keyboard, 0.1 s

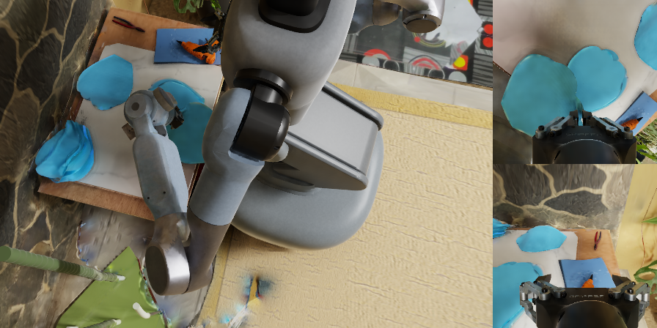R -152 1224 761, -81 57 12, 17 3 98, 103. L -194 1222 510, 10 92 38, -56 -27 78, 9. Camera 1690, 0 96 28, 100 0 0

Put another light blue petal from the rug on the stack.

L> a8 f4 w12 q1 j1 x9
